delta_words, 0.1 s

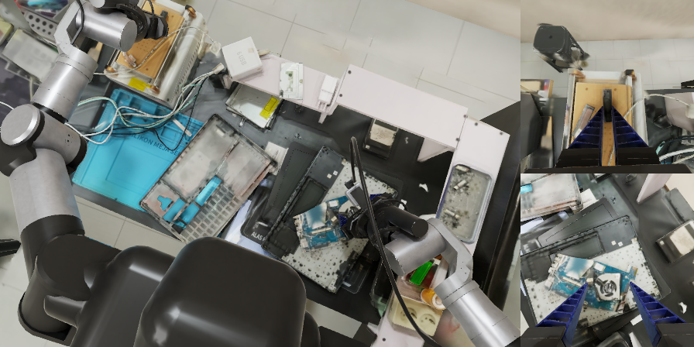R 239 1030 50, -27 90 35, 79 0 61, 79. L -271 989 536, 20 83 52, 93 0 -36, 16. Camera 1123, 0 99 13, 100 0 0

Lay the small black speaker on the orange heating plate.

R right 8 down 13 near 9 ccw 1 open 1 L right 1 down 5 tipaway 0 close 16
